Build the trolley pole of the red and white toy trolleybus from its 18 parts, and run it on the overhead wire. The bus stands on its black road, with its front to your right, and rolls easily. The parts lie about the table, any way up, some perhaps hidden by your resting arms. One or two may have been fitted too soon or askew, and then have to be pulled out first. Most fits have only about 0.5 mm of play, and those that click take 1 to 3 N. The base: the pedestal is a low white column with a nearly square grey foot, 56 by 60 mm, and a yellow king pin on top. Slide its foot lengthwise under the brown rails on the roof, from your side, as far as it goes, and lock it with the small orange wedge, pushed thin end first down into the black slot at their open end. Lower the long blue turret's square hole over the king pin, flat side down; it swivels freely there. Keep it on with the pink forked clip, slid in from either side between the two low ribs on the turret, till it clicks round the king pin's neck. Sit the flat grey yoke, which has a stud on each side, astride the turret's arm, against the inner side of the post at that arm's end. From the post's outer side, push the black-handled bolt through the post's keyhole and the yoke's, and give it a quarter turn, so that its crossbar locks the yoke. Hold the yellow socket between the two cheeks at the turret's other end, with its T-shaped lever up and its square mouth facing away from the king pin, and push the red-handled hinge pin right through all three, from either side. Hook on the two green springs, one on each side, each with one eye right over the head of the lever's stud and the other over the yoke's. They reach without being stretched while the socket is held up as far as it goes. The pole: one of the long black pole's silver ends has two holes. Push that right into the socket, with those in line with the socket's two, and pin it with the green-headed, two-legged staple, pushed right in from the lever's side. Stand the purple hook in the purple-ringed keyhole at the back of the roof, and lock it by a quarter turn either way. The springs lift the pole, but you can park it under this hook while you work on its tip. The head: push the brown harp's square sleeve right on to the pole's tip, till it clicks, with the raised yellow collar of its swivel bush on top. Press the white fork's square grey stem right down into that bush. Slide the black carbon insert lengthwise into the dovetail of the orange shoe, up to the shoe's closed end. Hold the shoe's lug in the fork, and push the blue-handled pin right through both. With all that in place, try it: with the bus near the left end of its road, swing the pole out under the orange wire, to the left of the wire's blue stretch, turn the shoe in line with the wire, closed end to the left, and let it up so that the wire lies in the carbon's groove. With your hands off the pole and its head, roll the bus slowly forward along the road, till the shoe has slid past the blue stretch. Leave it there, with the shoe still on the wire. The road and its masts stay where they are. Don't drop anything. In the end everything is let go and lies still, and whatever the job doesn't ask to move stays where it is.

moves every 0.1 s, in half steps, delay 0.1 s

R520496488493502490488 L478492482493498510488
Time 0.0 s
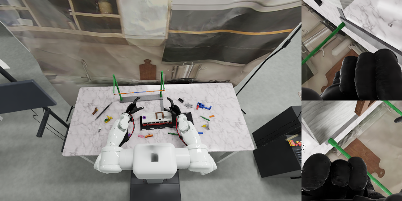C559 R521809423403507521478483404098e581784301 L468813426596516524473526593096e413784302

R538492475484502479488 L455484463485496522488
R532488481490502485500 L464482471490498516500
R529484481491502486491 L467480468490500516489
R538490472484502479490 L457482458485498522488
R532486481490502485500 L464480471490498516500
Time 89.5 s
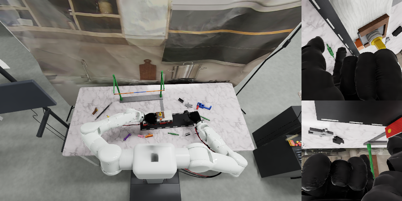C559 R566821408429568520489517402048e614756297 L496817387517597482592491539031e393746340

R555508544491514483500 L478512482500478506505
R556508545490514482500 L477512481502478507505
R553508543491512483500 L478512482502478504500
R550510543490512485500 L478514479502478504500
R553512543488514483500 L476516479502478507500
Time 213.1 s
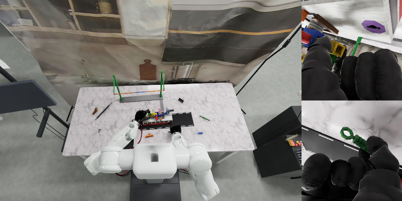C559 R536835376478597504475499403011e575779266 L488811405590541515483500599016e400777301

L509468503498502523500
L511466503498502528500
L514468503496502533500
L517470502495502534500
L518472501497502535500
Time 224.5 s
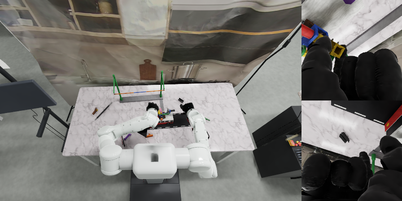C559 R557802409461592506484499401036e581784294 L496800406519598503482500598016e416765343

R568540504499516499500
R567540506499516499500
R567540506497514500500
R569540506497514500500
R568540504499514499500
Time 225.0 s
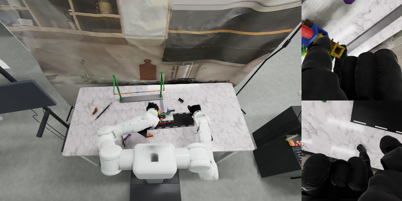C559 R574811411462592510471498404036e582784292 L496800406519598503482500598016e416765343

R568540504499514499505
R568540504497516500505
R569538506497516500500
R543522505500508500500
R543522505500510500500
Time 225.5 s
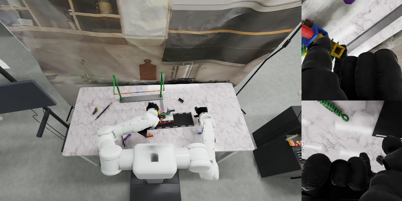C559 R589820413463592513460497408040e583783292 L496800406519598503482500598016e416765343

R555528506500512500500
R564534506499514499500
R543522505499510499500
R533518504500506500500
R534516505500506500500
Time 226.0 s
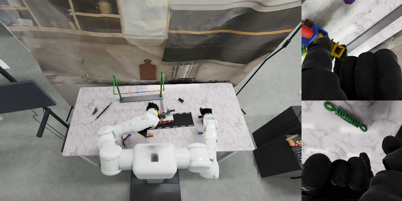C559 R600826414464592516452497412040e584783294 L496800406519598503482500598016e416765343

R534518502499508499500
R527512504
R523510502500504500500
R520508502
R516506504500504500500
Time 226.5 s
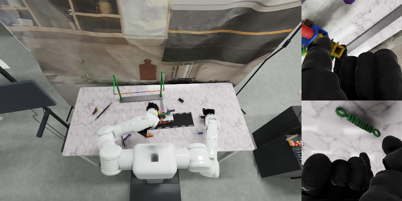C559 R606830415465592518448497415040e585783296 L496800406519598503482500598016e416765343

R514506503
R516508501
R516508501499504499500
R510504501
R504500501
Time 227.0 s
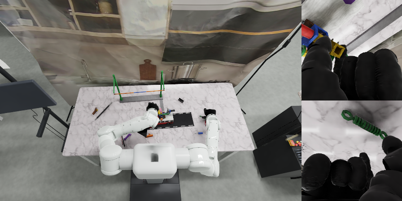C559 R609831415465592519446496416040e585783297 L496800406519598503482500598016e416765343

hold
hold
R504520498500498500489
R506532497501498501489
R503534494
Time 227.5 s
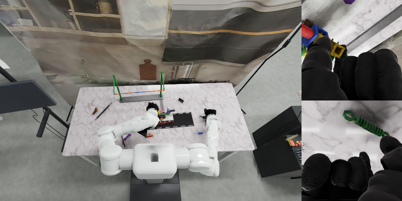C559 R610833415465592519446497416034e585783298 L496800406519598503482500598016e416765343

R500528497500500500496
R499524499500498500495
R497520497
R499516499
R497514500
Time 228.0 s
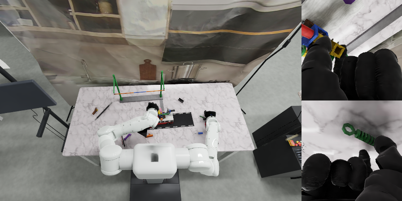C559 R611839414465592519446497416026e585783298 L496800406519598503482500598016e416765343

R497516500
R496514499
R496510499501500501489
R496508499501500501489
R499506499500500500483
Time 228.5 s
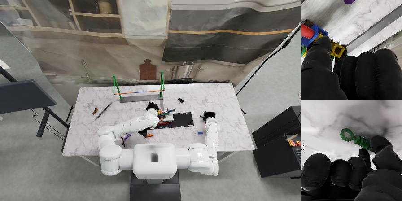C559 R611842414465591520446497416017e584783298 L496800406519598503482500598016e416765343

R499504499500500500486
R497504500500500500492
R497502500500500500492
R496502499499498501492
R496502499
hold
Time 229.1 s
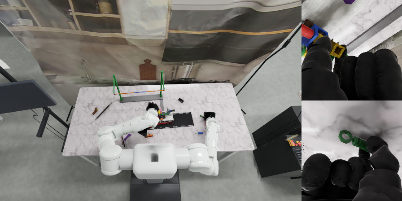C559 R611842414465591520446498416011e584783298 L496800406519598503482500598016e416765343

hold
hold
R499488499
R500472497
R503460500
R506456503
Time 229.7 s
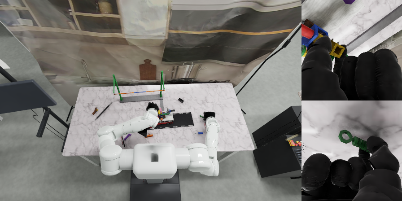C559 R610840414464591518447496415011e584783298 L496800406519598503482500598016e416765343

R503472503
R504486504
R504494501
R504494501
R504494501
R504494501
R503496500
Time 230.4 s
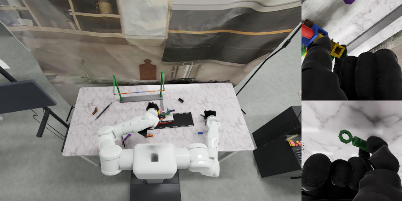C559 R611836414464591519447496415011e585783297 L496800406519598503482500598016e416765343

hold
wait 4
R462476505501494501492
R425454509503486503492
R403444512504480504492
R401446508502480504492
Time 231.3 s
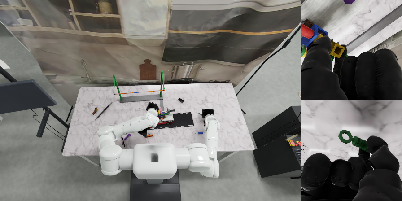C559 R602829415462591518452497412011e584783296 L496800406519598503482500598016e416765343

R401444508502480504492
R401444511504480504492
R401444511504480504492
R400442512504480504492
R400442512504480504492
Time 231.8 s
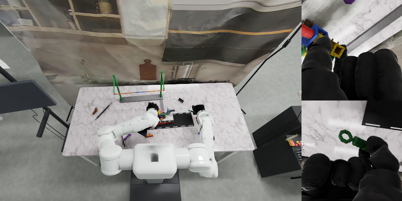C559 R578815417456589513467498406011e582784296 L496800406519598503482500598016e416765343

R401442511503480506492
R401442511503480506492
R403440512504480504492
R401440511504480504492
R401440511504480504492
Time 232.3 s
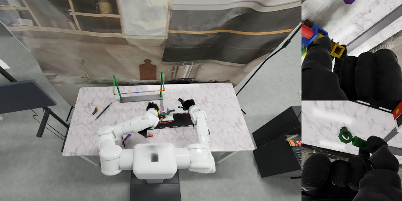C559 R555801419451587507484499401011e580785303 L496800406519598503482500598016e416765343

R400442512504480504492
R400442512504480504492
R410460510503482506492
R420480509503484506492
R442496505500490503492
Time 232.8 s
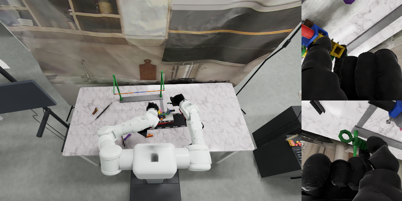C559 R532789422447585501500502400011e575785313 L496800406519598503482500598016e416765343

R448518505501490501492
R445536505501490501492
R448542503499490501492
R459540499500492503492
R469536501501494501492
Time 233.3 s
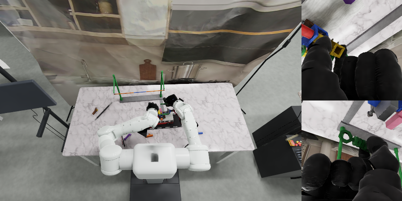C559 R519794423446584498508503400011e571786315 L496800406519598503482500598016e416765343

R473536496499494501492e500500500
R476528496499494501492
R483524498
R487516499
R491512495
